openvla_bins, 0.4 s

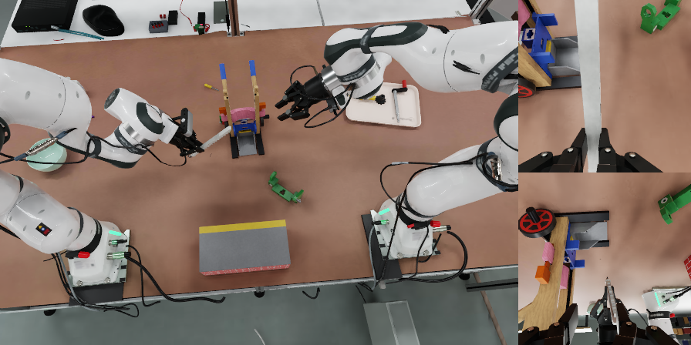R 70 -201 987, -76 38 52, 14 89 -44, 46. L -215 -90 1083, 53 32 79, 7 91 -42, 16. Camera 1050, -1 -42 -91

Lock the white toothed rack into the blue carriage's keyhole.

100 158 96 134 173 111 133 184 144 113 127 127 128 1
